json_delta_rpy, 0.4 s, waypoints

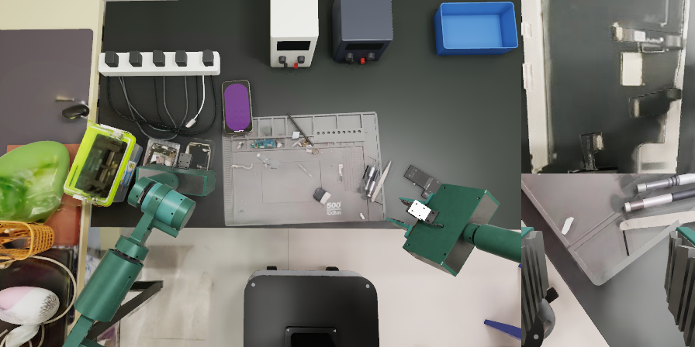R 429 -143 123, 22 33 -92, 82 -57 0, 45. L 527 339 22, 24 -4 -97, -13 -99 1, 80. Camera 421 140 814, 13 3 -99, 1 -100 -3

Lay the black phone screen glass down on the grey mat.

{"right": {"position": {"x": 0.0, "y": 0.2, "z": 0.0}}, "left": {"position": {"x": -1.6, "y": 0.5, "z": -8.0}, "rotation": {"roll": -0.1, "pitch": -0.1, "yaw": -0.6}}}
